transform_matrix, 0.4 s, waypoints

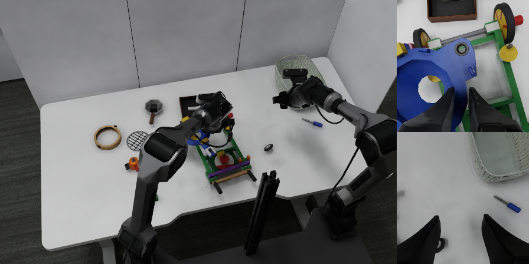R 356 -251 187, 51 -7 -86, -13 -99 0, 46. L 342 26 129, 33 4 -94, -10 -99 -8, 14. Camera -433 230 1231, 57 -12 -81, -21 -98 0
right matrix: 0.849 -0.132 0.512 0.356 -0.112 -0.991 -0.071 -0.251 0.517 0.002 -0.856 0.187; gripper: 0.046
left matrix: 0.937 -0.102 0.333 0.342 -0.121 -0.992 0.037 0.026 0.326 -0.075 -0.942 0.129; gripper: 0.014

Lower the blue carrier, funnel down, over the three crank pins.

right matrix: 0.849 -0.132 0.512 0.356 -0.111 -0.991 -0.072 -0.251 0.517 0.004 -0.856 0.187; gripper: 0.047
left matrix: 0.914 -0.234 0.332 0.348 -0.254 -0.967 0.020 -0.021 0.316 -0.102 -0.943 0.124; gripper: 0.000
